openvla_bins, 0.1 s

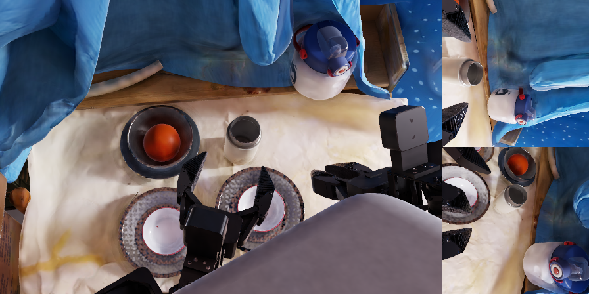R 165 41 764, -36 -18 92, 91 -27 31, 22. L 23 17 772, 26 -77 58, 96 25 -10, 89. Camera 887, 0 -34 -94

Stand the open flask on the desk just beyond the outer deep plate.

128 128 128 128 128 128 61 128 128 126 128 128 128 255
